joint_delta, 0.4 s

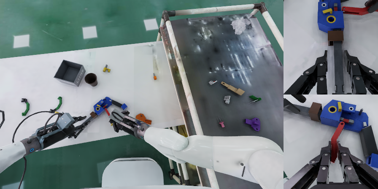R joints 51 -70 -94 76 151 -20 153, 266 121 38, 36 63 -69, 87 -50 -1, 11. L joints -21 45 29 -51 38 42 39, 249 261 31, 45 -49 -74, -73 -69 2, 31. Camera 138 0 809, 32 -6 -95, -2 -100 5

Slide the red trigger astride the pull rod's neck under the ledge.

R500500500500500500500489 L479521509529508506507501
